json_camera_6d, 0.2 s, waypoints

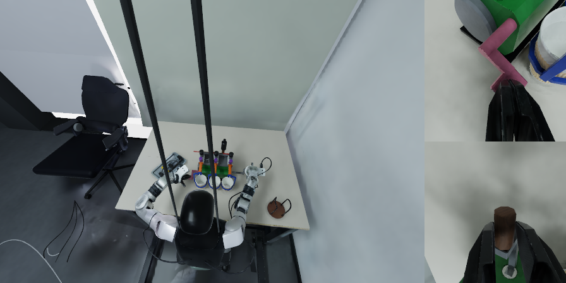R 230 192 1046, 6 17 98, -8 98 -17, 17. L -145 226 1029, 60 11 80, 57 64 -51, 0. Camera 1026, 2 -63 -77
{"right": {"position": [0.230, 0.192, 1.046], "rotation": [0.995, 0.063, -0.076, -0.076, 0.983, -0.170], "gripper": 0.017}, "left": {"position": [-0.145, 0.226, 1.029], "rotation": [0.564, -0.760, -0.322, 0.571, 0.641, -0.513], "gripper": 0.000}}

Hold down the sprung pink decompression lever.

{"right": {"position": [0.231, 0.190, 1.045], "rotation": [0.995, 0.061, -0.078, -0.074, 0.982, -0.171], "gripper": 0.000}, "left": {"position": [-0.148, 0.234, 1.035], "rotation": [0.576, -0.762, -0.297, 0.578, 0.636, -0.511], "gripper": 0.000}}
